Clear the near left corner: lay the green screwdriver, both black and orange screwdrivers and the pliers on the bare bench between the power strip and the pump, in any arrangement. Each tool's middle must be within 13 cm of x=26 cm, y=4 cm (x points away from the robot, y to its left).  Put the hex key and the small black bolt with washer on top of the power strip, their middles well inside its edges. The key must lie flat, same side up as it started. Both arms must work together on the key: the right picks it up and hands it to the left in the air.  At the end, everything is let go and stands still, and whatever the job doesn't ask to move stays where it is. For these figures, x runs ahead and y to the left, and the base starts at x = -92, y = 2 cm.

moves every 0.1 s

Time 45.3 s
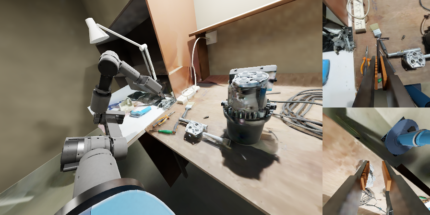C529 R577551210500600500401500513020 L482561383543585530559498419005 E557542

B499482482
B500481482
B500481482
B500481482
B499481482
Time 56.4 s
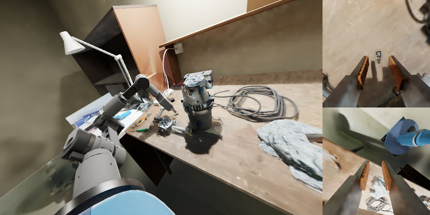C530 R579555216500600500401500512020 L491603401539591512528500404031 E557542

hold
hold
L504504501
L507509502500499500500
L505512501
L502514500
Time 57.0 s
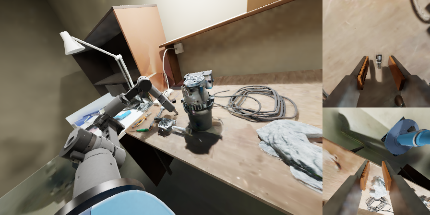C530 R579555216500600500401500512020 L493607402539591512529500404031 E557542

L500510500
L500507500
L500507500
L500506500
L500504500
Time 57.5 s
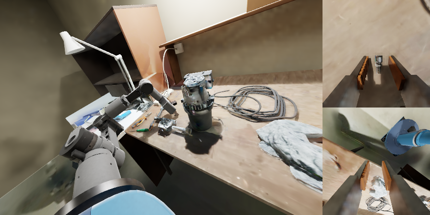C530 R579555216500600500401500512020 L493610402539591512529500404031 E557542

L500502500500500500470
L500501500500500500470
L500501500500500500491
L500500500500500500491
L500500500500500500491
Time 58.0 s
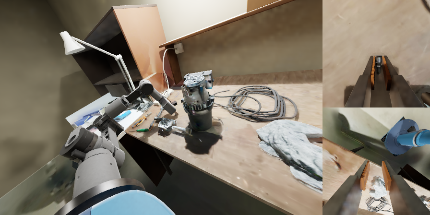C530 R579555216500600500401500512020 L493611402539591512529500404010 E557542

L500486500
L500472500
L505464516500492500491
L510461532500484499491
L512460537500483499491
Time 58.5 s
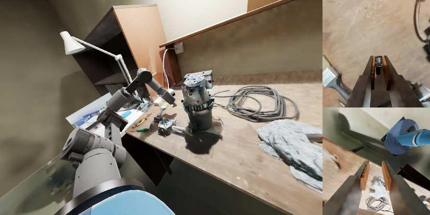C530 R579555216500600500401500512020 L495595411537591517544499410010 E557542

L511461537500483500491
L512461537501482500491
L512460537501483500491
L508477520500491500491
L504494504
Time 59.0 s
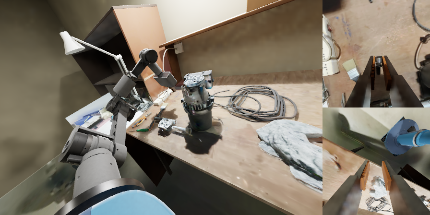C530 R579555216500600500401500513020 L500579427532591527565500424010 E557542

hold
hold
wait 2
L491504512500495499491
L468516542499483499491
L436530571499471499491
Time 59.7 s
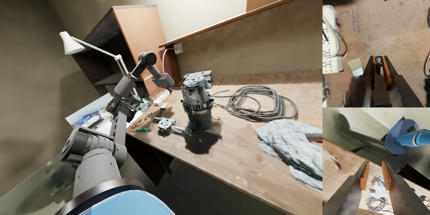C530 R579555216500600500401500513020 L490583439528591531577498436010 E557542

L412539578499466500491
L406538565500468502491
L432526539500478503491
L472511514500492501491
L496502502
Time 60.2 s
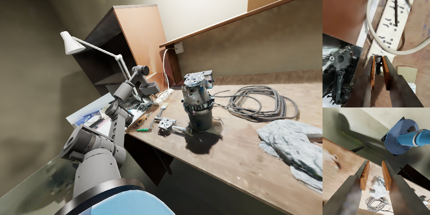C530 R579555216500600500401500513020 L458596462513591539595500470010 E557542

hold
hold
hold
L500506500
L500512500
L499511499
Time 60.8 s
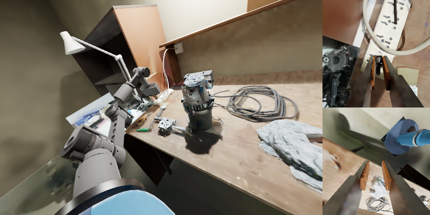C530 R579555216500600500401500513020 L459599462513591539595500469010 E557542

L500509499
L500508500
L500506500
L500504500
L500502500500499500514
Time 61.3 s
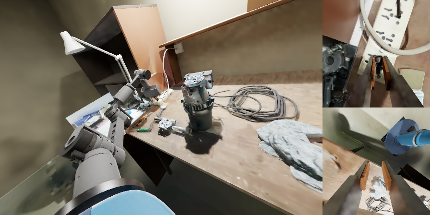C530 R579555216500600500401500513020 L459602461513591539595499470013 E557542

L500501500500499500511
L500500500500500500505
hold
hold
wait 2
L500486500
